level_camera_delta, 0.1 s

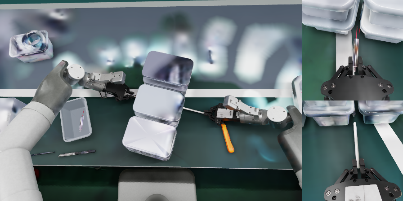R 207 821 254, -83 51 24, 28 0 96, 6. L -120 817 341, 77 64 -6, -7 0 -100, 10. Camera 849, -3 93 36, 100 4 0

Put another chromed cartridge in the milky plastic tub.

R500500500500500500494 L480490495500490501490
